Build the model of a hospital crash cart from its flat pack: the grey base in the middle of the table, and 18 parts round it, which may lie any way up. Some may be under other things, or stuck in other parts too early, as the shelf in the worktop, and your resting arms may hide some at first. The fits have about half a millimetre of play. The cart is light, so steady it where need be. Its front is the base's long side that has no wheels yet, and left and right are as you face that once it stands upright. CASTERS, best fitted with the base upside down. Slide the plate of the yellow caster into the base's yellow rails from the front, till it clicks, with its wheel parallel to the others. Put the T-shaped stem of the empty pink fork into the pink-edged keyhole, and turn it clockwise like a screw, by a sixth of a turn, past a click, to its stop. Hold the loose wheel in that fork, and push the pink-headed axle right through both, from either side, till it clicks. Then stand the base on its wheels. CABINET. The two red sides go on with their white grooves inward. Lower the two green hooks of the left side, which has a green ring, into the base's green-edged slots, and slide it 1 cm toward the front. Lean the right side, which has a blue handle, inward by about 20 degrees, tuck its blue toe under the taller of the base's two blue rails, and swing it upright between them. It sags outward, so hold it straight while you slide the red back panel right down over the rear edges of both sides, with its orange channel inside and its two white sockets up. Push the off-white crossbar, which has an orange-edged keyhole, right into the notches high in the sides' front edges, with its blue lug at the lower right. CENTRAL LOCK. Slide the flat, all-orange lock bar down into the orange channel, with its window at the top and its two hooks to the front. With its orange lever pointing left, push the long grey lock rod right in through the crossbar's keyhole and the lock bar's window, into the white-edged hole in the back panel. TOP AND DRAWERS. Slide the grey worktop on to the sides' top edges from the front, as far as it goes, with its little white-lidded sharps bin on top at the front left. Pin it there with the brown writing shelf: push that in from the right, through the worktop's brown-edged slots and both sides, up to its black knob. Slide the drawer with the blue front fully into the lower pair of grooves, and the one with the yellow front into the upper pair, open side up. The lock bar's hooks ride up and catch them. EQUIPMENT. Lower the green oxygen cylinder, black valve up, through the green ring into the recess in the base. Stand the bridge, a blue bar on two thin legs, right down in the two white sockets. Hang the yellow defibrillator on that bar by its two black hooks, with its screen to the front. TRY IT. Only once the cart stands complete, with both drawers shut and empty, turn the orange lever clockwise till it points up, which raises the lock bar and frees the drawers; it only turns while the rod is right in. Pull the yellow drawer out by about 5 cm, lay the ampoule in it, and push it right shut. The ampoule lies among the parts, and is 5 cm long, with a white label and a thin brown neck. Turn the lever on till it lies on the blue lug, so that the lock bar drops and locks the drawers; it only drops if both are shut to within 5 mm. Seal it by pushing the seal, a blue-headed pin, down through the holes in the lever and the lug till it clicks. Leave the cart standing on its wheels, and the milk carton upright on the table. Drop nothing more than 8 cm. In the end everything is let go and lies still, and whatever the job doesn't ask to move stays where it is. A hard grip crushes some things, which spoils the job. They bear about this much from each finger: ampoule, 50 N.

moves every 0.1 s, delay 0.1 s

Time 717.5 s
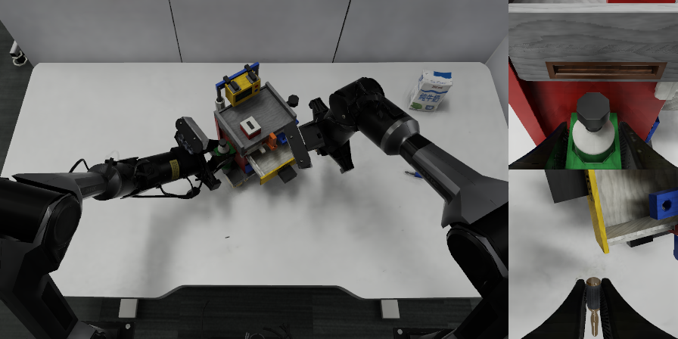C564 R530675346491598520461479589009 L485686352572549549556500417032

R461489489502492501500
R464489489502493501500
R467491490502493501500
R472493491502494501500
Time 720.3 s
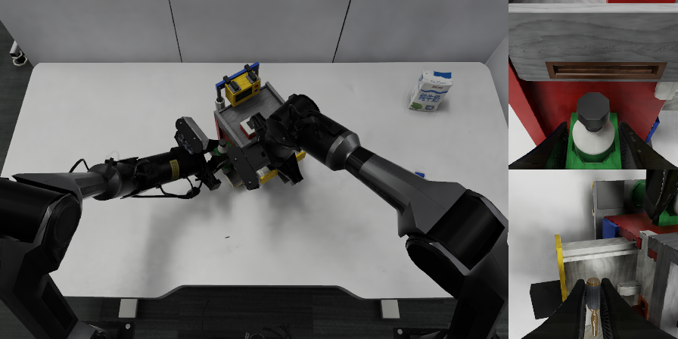C564 R505676341487597521447475581009 L485686352572549549556500417032

hold
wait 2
R500503501500499501500
R499506502
R500506502
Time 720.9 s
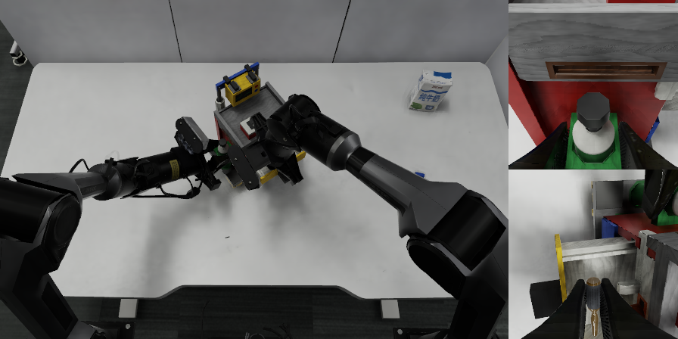C564 R505676341486597521447475581009 L485686352572549549556500417032

R499507502
R499509502
R499509502
R499509502
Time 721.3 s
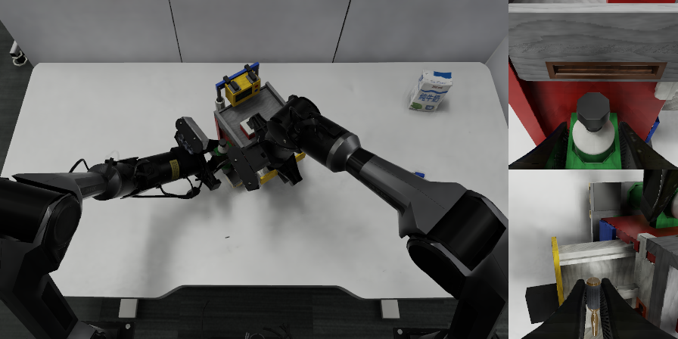C564 R505677341485596522447473580009 L485686352572549549556500417032

R500510501
R500511501
R500511501
R500512502
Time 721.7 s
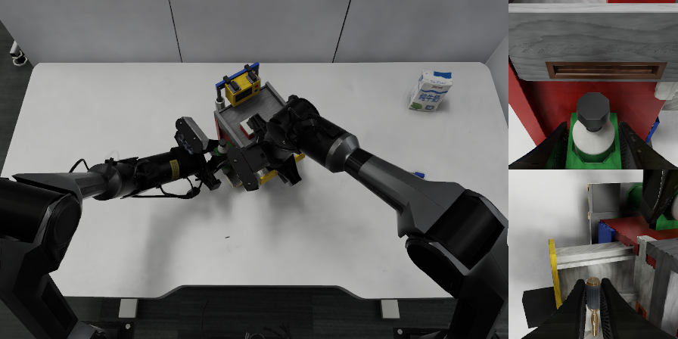C564 R504678341485596522447473580009 L485686352572549549556500417032

R500512502
R500512502
R501512502
R501510501
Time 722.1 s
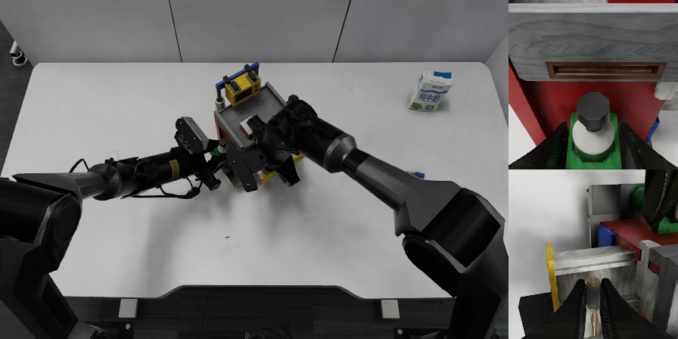C564 R504679342485596522447473580009 L485686352572549549556500417032

R502508501
R502507501
R502507501
R502507501
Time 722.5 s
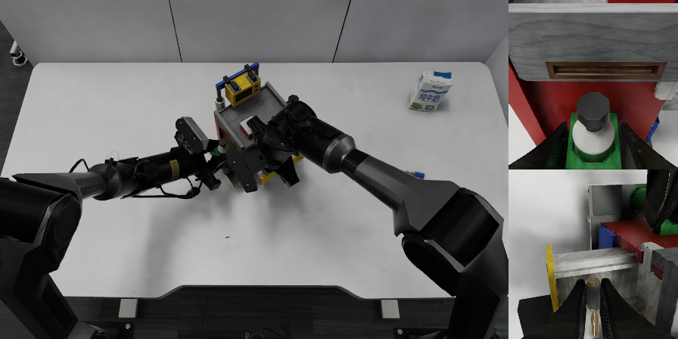C564 R504680342485596522447473580009 L485686352572549549556500417032

R502505501
R501504501
hold
hold
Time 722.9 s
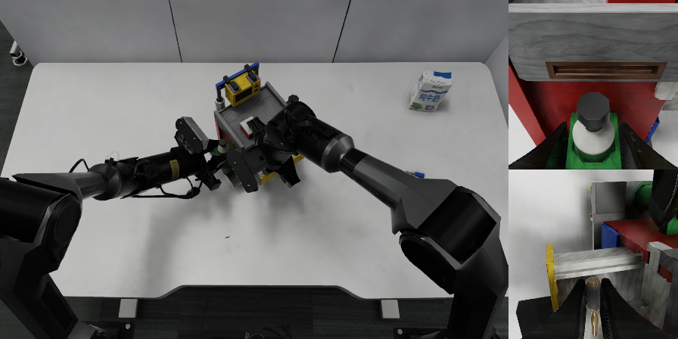C564 R505681342486597521446474580009 L485686352572549549556500417032

hold
hold
hold
R500499500501500500506
R500499500501500500506
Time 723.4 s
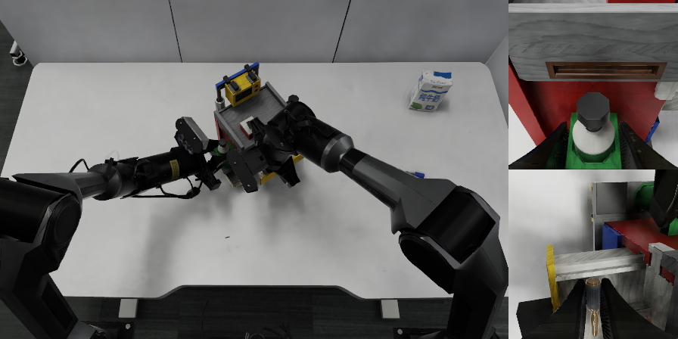C564 R504682342486597521446474580010 L485686352572549549556500417032

hold
hold
hold
hold
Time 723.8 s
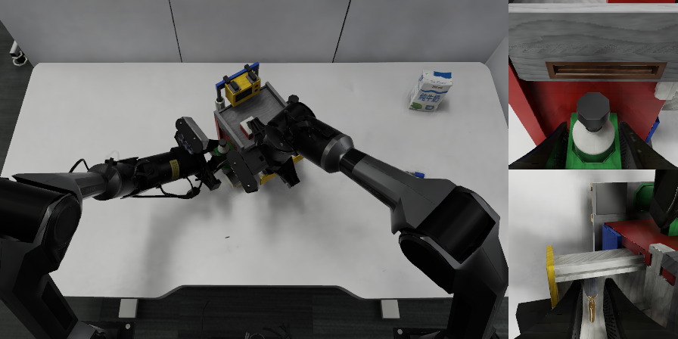C564 R504682342486597521446474580014 L485686352572549549556500417032

R501492497
R502485495
R503479494
R505477493
R504483494
R501488496
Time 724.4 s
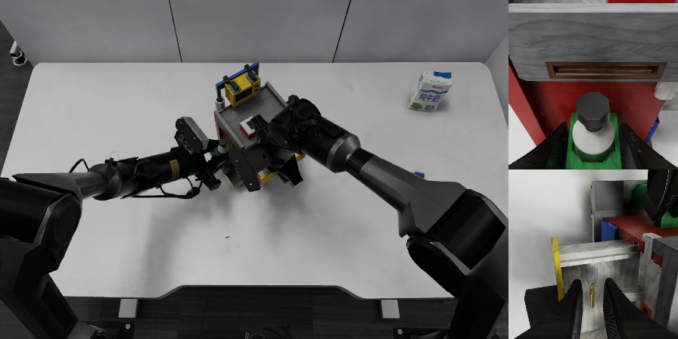C564 R506677341485597522447474580014 L485686352572549549556500417032

R500492498
R499494499
R499494499
R499494499
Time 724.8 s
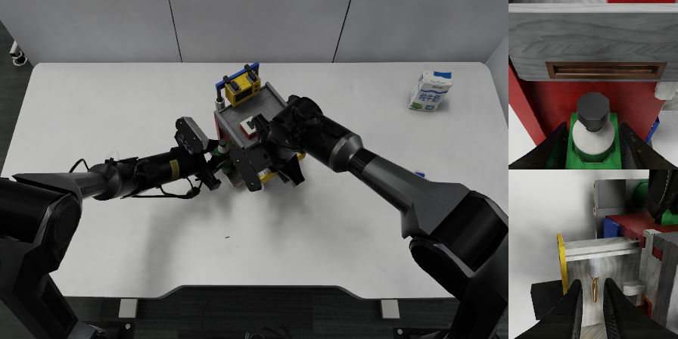C564 R506676340486597521447474581014 L485686352572549549556500417032

R499495499
R499496499
hold
hold
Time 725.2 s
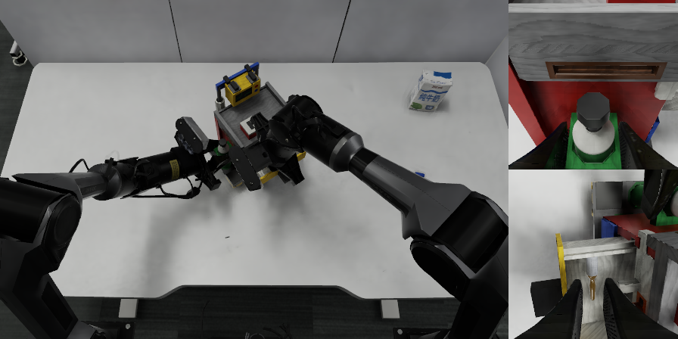C564 R506675340485597522446474580014 L485686352572549549556500417032

hold
hold
R504496493500502502500
R508492485501503504500
R507494483501508509500
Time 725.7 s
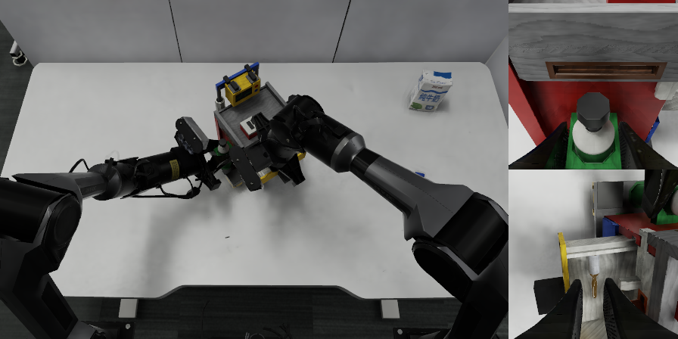C564 R506674340485597522447474581014 L485686352572549549556500417032

R502499485502511513500
R499502487502514516500
R497503487502516518500
R498503487502517519500
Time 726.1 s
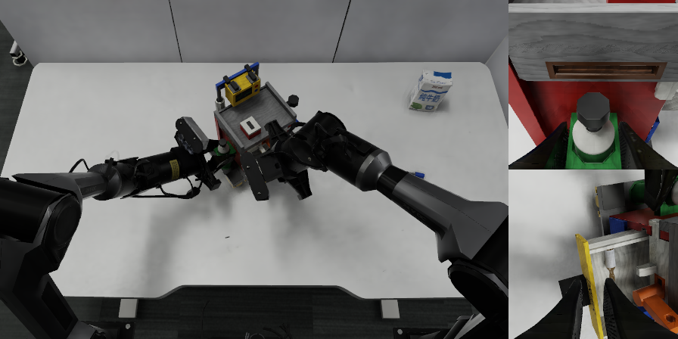C564 R509672334477594527461466585014 L485686352572549549556500417032

R499502487501517519500
R501502488501517519500
R502502488500517519500
R502503489500517520509
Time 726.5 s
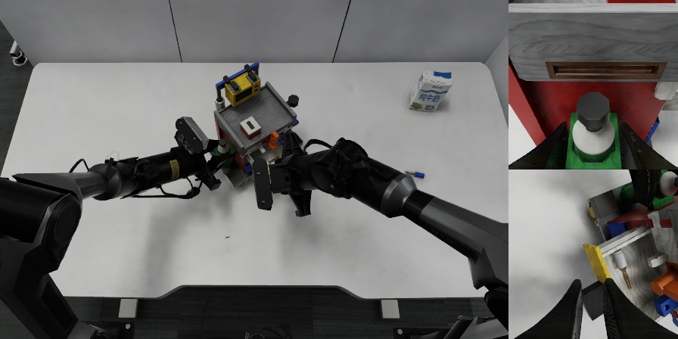C564 R510673329466587534484459590014 L485686352572549549556500417032

R502504491500517520509
R502505493500517519508
R503505494499517519500
R504505496499517519506
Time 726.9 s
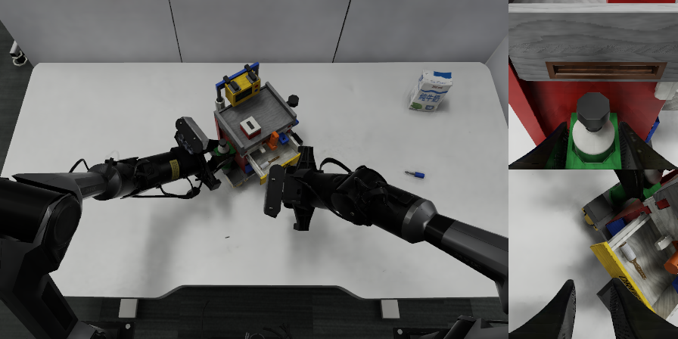C564 R511674326456580542510458590025 L485686352572549549556500417032

R504505498499517519500
R504505500498517520506
R505505502498517520500
R506505504499517519506
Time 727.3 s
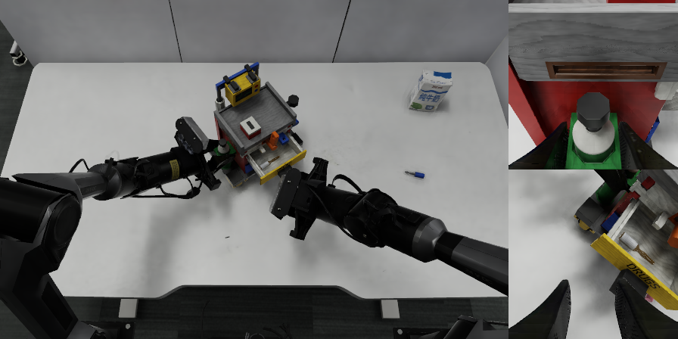C564 R512676324450571549534464587032 L485686352572549549556500417032

R507506505498518518500
R509506508498519518507
R509506509498519518505
R510508509498518518506
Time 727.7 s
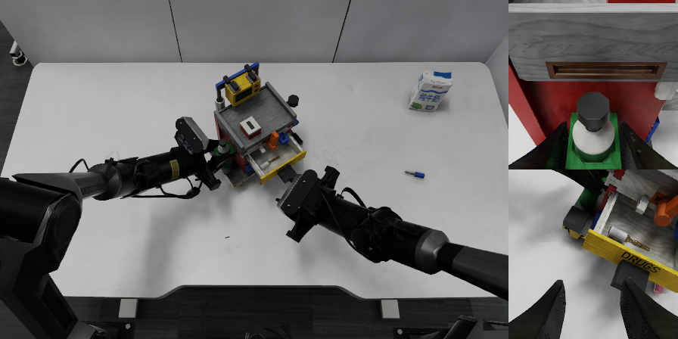C564 R514677325447562558556475579040 L485686352572549549556500417032

R511509509498518518500
R514509508498518518500
R516508508499517518500
R513506506499512512500
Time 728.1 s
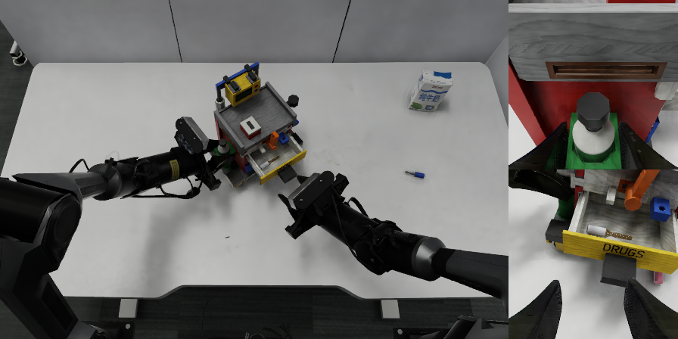C564 R516679327447553566573489567044 L485686352572549549556500417032

R508506508500509508500
R505508509500506504500
R504509510500505503500
R504509510500505504500
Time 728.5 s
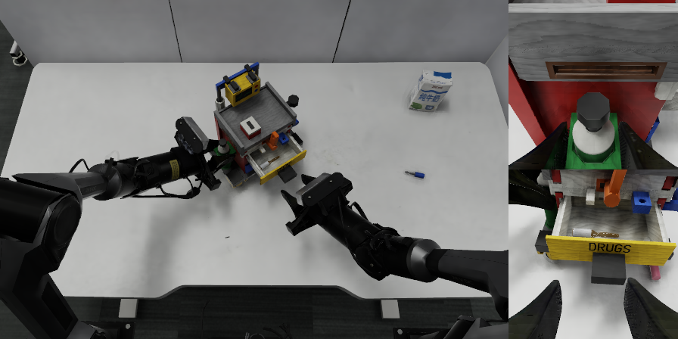C564 R517679328448548570579496561044 L485686352572549549556500417032

R503508511500505504500
R502507511501505504500
R502505509501503502500
R502502507
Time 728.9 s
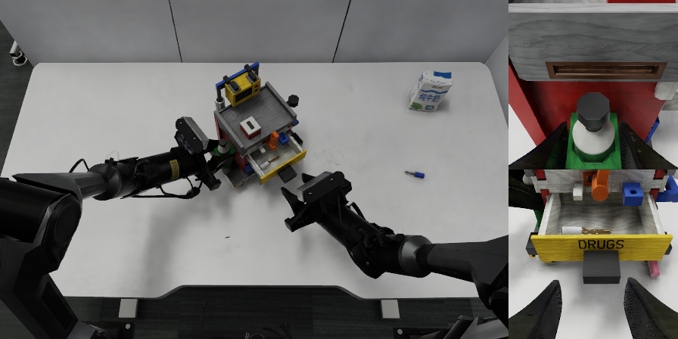C564 R518682331449547572582500557044 L485686352572549549556500417032

R502501506
R502501504
R502502504
R502502504
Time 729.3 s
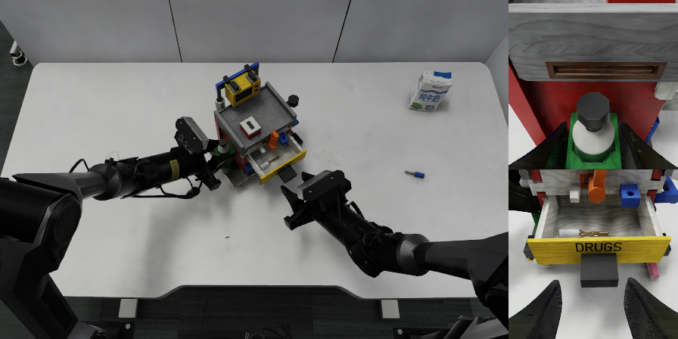C564 R518682331450546573582501557044 L485686352572549549556500417032

R502501503
R501500502
hold
hold
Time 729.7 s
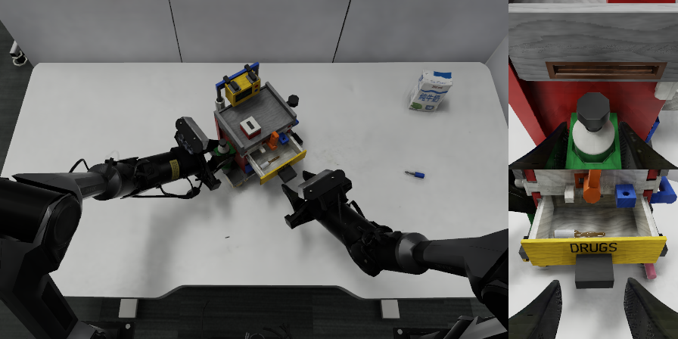C564 R518682332450546574583500556044 L485686352572549549556500417032

hold
R498502504
R496504507
R495504507
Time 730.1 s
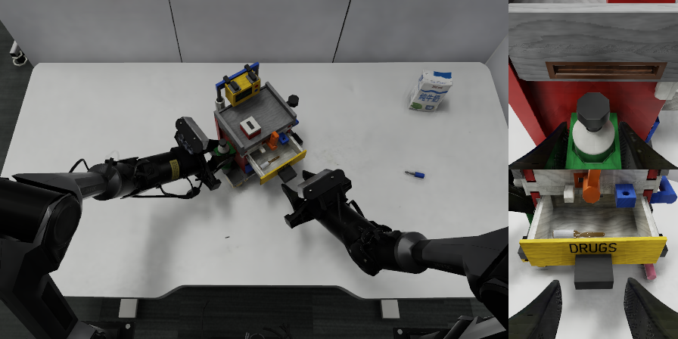C564 R518683333450546574583500556044 L485686352572549549556500417032

R495503507
R495503506
R496502505
R497502505
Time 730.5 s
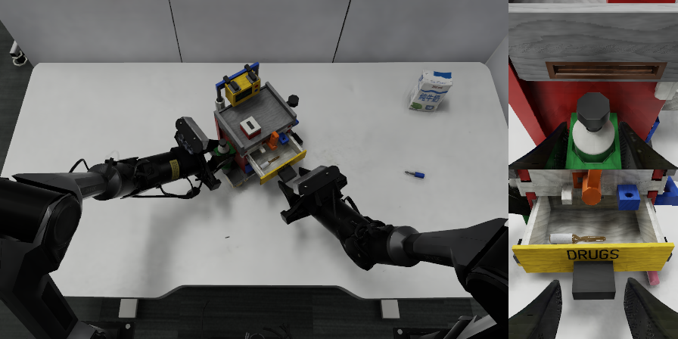C564 R517684335450546574583500556044 L485686352572549549556500417032

R496503506
R497502505
R498501503
hold
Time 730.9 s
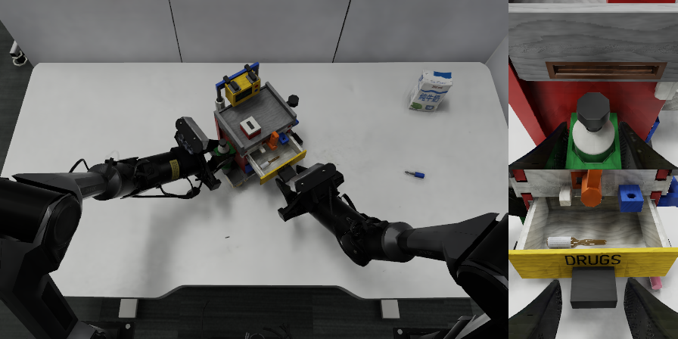C564 R516685337450546574583500556044 L485686352572549549556500417032

hold
hold
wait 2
R500500500500501500460
R500500500500501500460
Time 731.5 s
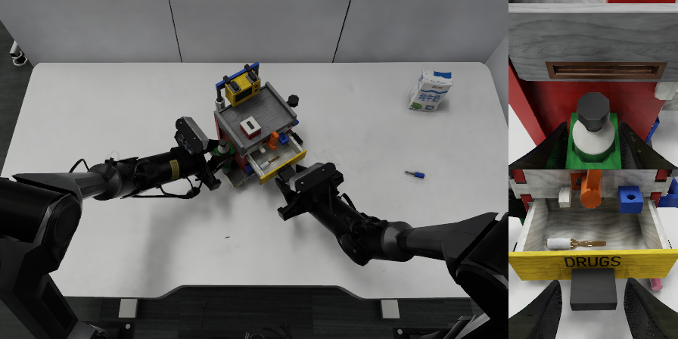C564 R515685337450546574583500556037 L485686352572549549556500417032

R500500500500501500470
R500500500500500500471
R500500500500500500471
R499500500500500500471
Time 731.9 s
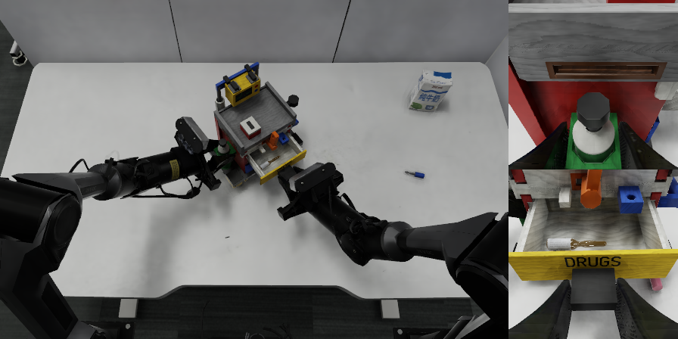C564 R515685337450546574583500556030 L485686352572549549556500417032

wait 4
R499499501499500499490
R499498503497500498490
R497498505497500498490
R496498506497500498490
R499499503
R499499503
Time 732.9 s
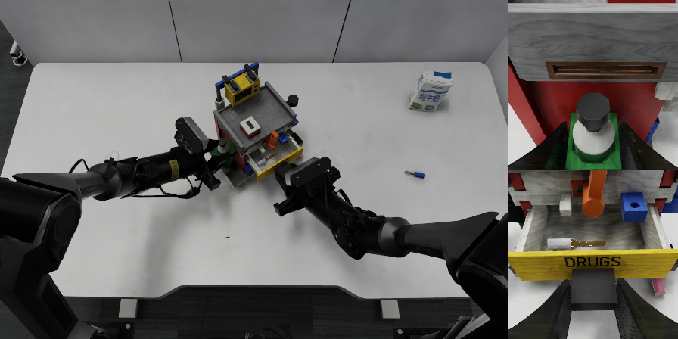C564 R514685338451548573583500556030 L484686352572549549556500417032

R498499505
R498500505
R498500506
R498500507
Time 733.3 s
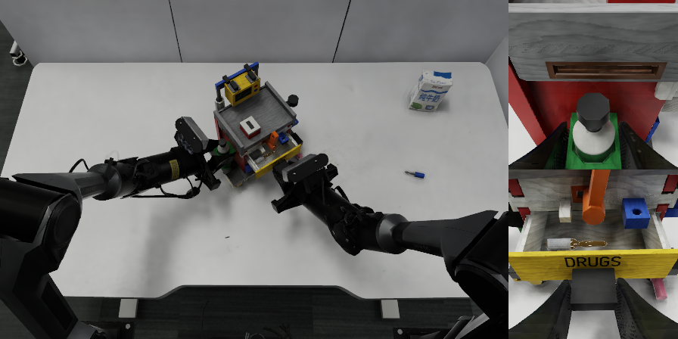C564 R513684340451549572583501556030 L484686352572549549556500417032

R498500506
R498500506
R497500507
R498500506
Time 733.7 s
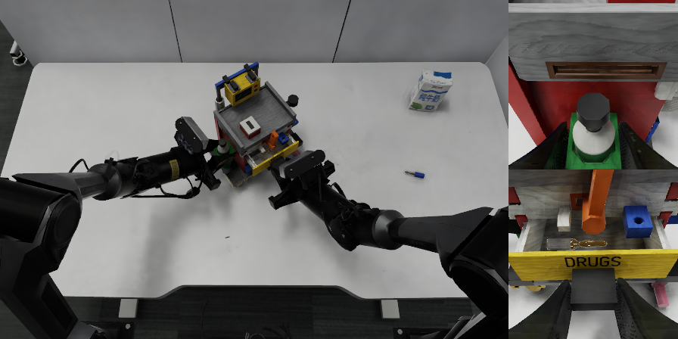C564 R511684342451549573583501555030 L484686352572549549556500417032

R498499506
R498500507
R498500506
R498500507
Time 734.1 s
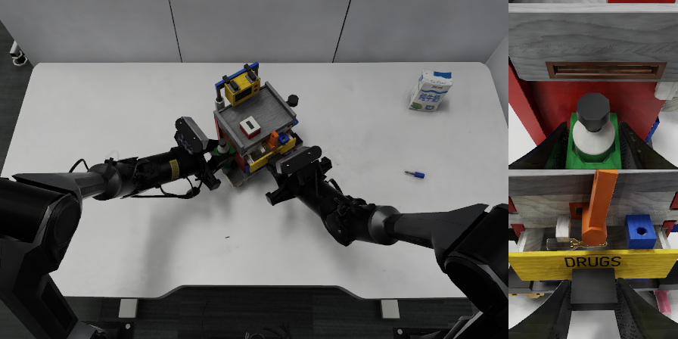C564 R510684344451549573583500555030 L484686352572549549556500417032

R497500507
R498500506
R498500506
R497500506
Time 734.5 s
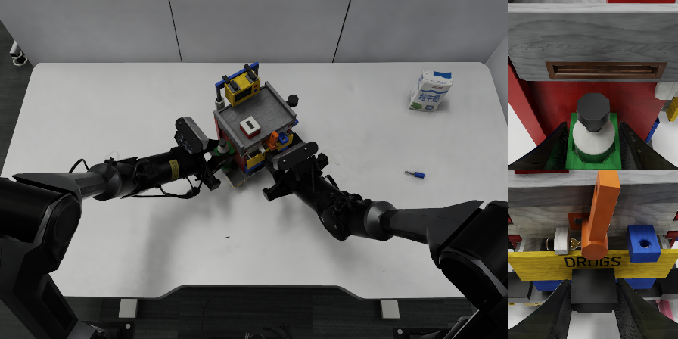C564 R509684346451549573583501555030 L484686352572549549556500417032

R498500506
R499499505
R499499504
R500498503
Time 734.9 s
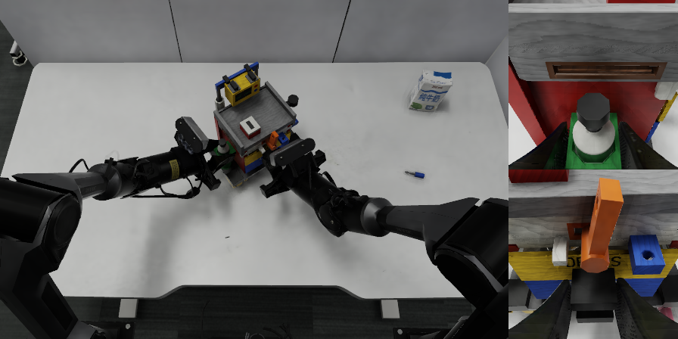C564 R508684348451549573583500555030 L484686352572549549556500417032

R500498504501500500490
R500499502
R501500502500500500490
hold
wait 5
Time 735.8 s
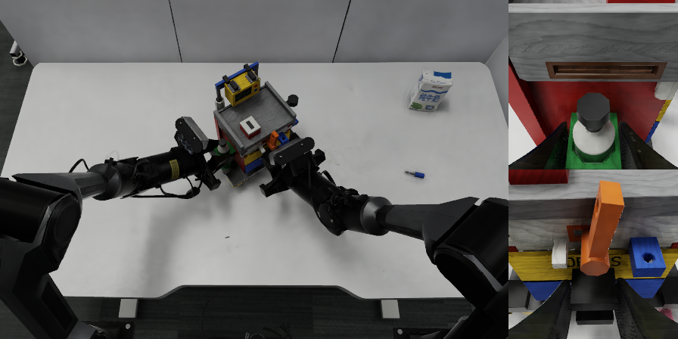C564 R507684348451549572583500556030 L484686352572549549556500417032

hold
hold
hold
R500500501500500500514
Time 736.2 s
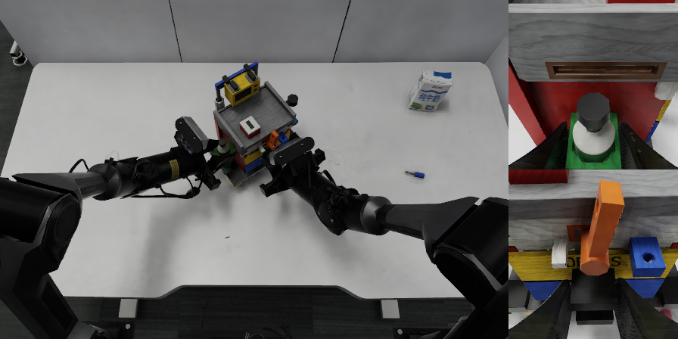C564 R507684348451549572583500556030 L484686352572549549557500418032

R500499501500500500511
R500500501500500500509
R500501498
R500502496
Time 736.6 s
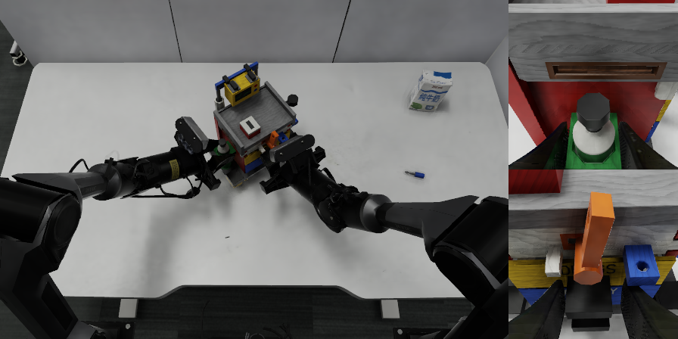C564 R508684349452548573583500555040 L484686352572549549557500417032

R500502496
R500502496
R500502497
R500502497
R500501497
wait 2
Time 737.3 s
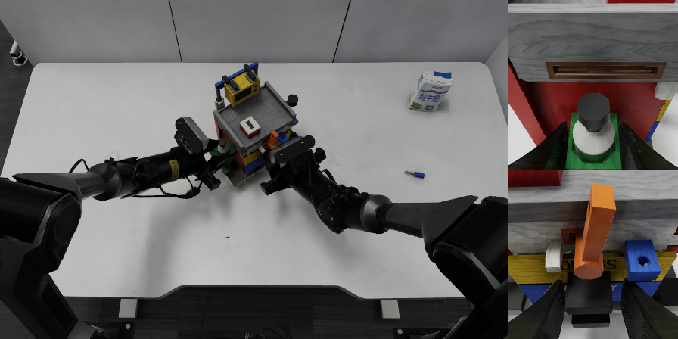C564 R508685349452549573583500555040 L484686352572549549557500417032

hold
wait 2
R503495495
R506492491
R508490487501501501500
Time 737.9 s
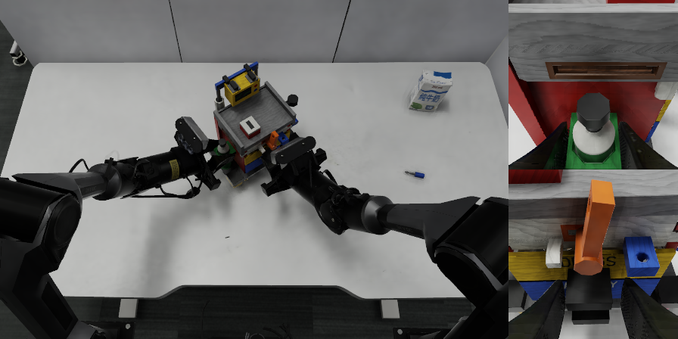C564 R508684348452549573583500556040 L484686352572549549557500417032

R510489486501501503500
R509490489503502506500
R507488494506503509500
R504486496509504512495
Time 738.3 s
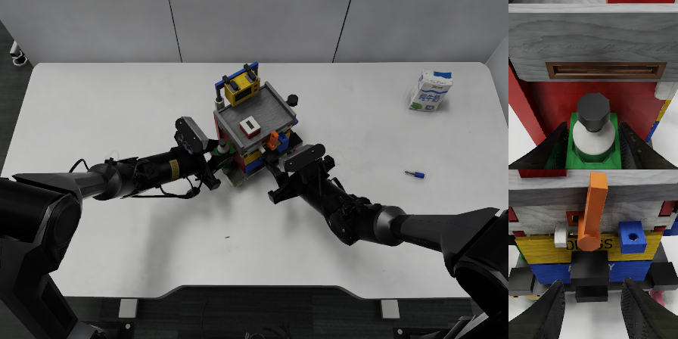C564 R512682343451547573584502555040 L484686352572549549557500417032

R503484497510503514495
R502481495511502516490
R503482492510502518492
R499487496508501515494
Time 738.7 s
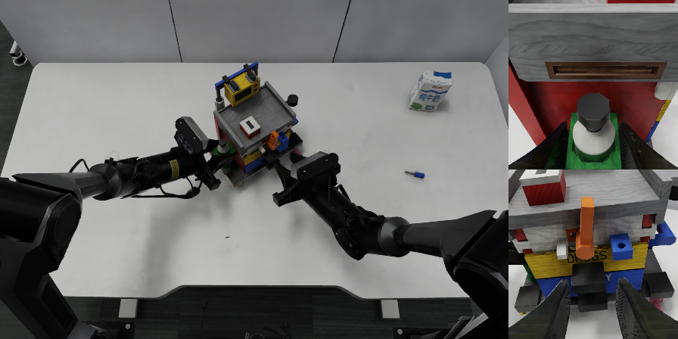C564 R513677342448532579585509552031 L484686352572549549556500417032

R496492501506500511500
R493494505504500508500
R493496506504499506500
R494496507503500505500
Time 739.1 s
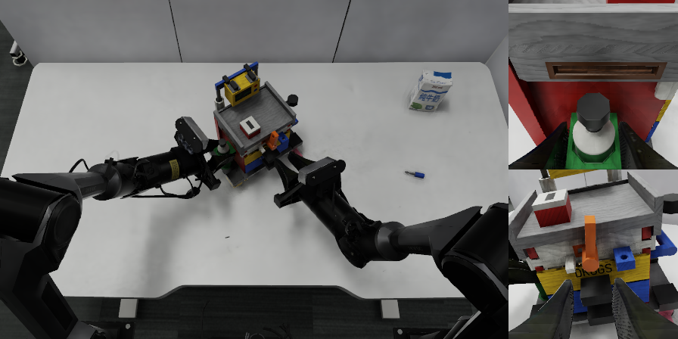C564 R512675341446521581584516552027 L484686352572549549556500417032

R495496506503500504500
R497496505502500503500
R498497504
R498497504
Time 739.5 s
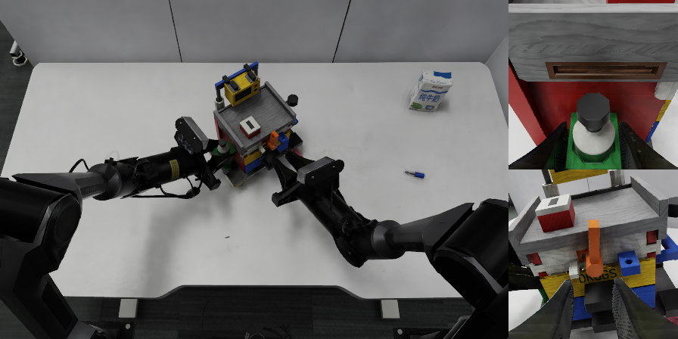C564 R511674342445518581583517553027 L484686352572549549556500417032

R498498504
R499498504
R500498503
R500499502
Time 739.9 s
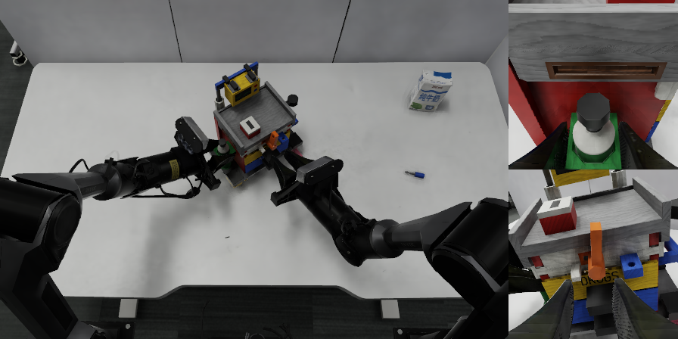C564 R511674342444517581583518553027 L484686352572549549556500417032

hold
hold
hold
hold
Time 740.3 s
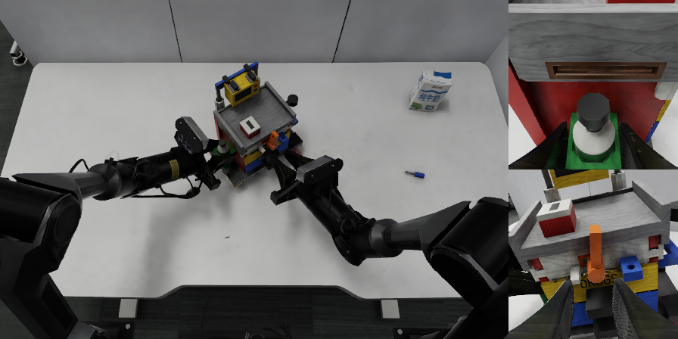C564 R511674343444517581583518553027 L484686352572549549556500417032

R498501505
R497502509501500499500
R496502510
R495503508
R495503506
